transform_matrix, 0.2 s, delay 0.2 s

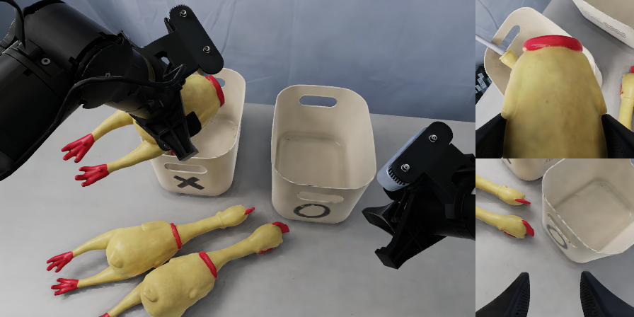R 336 -172 244, 47 41 -78, 77 -63 13, 42. L 415 112 305, 59 -9 -80, -67 -61 -43, 69. Camera 71 -16 651, 61 8 -79, 12 -99 0
right matrix: 0.435 0.766 0.472 0.336 0.662 -0.628 0.409 -0.172 0.610 0.135 -0.781 0.244; gripper: 0.042
left matrix: 0.451 -0.672 0.588 0.415 -0.790 -0.606 -0.087 0.112 0.415 -0.426 -0.804 0.305; gripper: 0.069

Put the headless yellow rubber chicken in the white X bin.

right matrix: 0.436 0.766 0.472 0.336 0.661 -0.628 0.410 -0.172 0.611 0.134 -0.781 0.244
left matrix: 0.575 -0.397 0.716 0.476 -0.579 -0.815 0.013 0.122 0.578 -0.422 -0.698 0.326; gripper: 0.030
